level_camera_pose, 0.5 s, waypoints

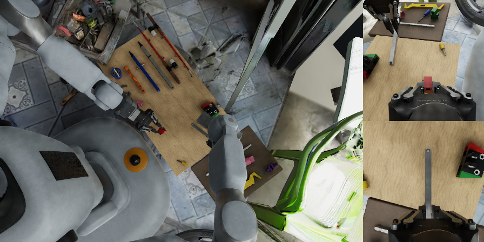R 140 1209 178, 1 100 2, 62 -2 78, 12. L -80 1181 214, 56 78 -28, -61 15 -78, 17. Camera 1424, 0 98 21, 100 0 0
R535802294501600502562498578012 L480795304556578472439515422017

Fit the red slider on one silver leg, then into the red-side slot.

R530800304494595531591492540000 L480795304556578472439515422000
